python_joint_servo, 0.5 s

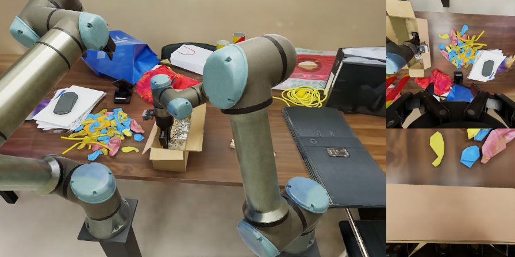R joints 129 -65 106 -131 -90 132, 362 157 27, 0 0 -100, 100 -4 0, 53. L joints 73 -127 112 -103 -82 -16, 370 369 423, 48 1 -88, -2 100 1, 87. Camera -429 -25 822, 75 6 -66, 8 -100 0
right.servo_j([2.247, -1.134, 1.852, -2.291, -1.570, 2.297])
right.gripper.move(0.053)
left.servo_j([1.272, -2.219, 1.954, -1.795, -1.423, -0.273])
left.gripper.move(0.087)

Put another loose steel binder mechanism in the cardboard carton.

right.servo_j([2.246, -1.251, 1.769, -2.090, -1.570, 2.296])
right.gripper.move(0.052)
left.gripper.move(0.088)
